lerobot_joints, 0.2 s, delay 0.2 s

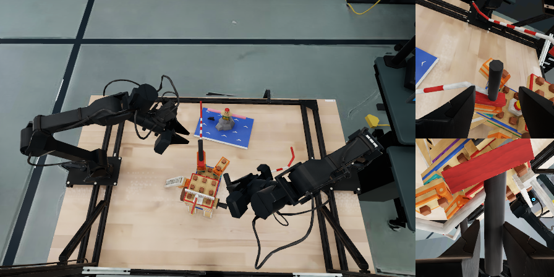R joints 31 96 98 -57 34 -109, -121 -51 297, 24 69 -68, -67 62 40, 16. L joints 18 69 68 -35 24 -11, 36 97 305, -18 -83 -53, -92 -5 39, 38. Camera -307 13 1034, 42 1 -91, 2 -100 0
{"right_j1.pos": 30.6, "right_j2.pos": 95.7, "right_j3.pos": 98.0, "right_j4.pos": -57.0, "right_j5.pos": 33.7, "right_j6.pos": -109.0, "right_grip.pos": 20, "left_j1.pos": 18.4, "left_j2.pos": 68.7, "left_j3.pos": 67.9, "left_j4.pos": -34.7, "left_j5.pos": 24.5, "left_j6.pos": -10.7, "left_grip.pos": 47}

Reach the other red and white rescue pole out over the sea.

{"right_j1.pos": 26.4, "right_j2.pos": 82.3, "right_j3.pos": 78.5, "right_j4.pos": -32.3, "right_j5.pos": 41.7, "right_j6.pos": -128.3, "right_grip.pos": 0, "left_j1.pos": 18.4, "left_j2.pos": 68.7, "left_j3.pos": 67.9, "left_j4.pos": -34.7, "left_j5.pos": 24.5, "left_j6.pos": -10.7, "left_grip.pos": 48}
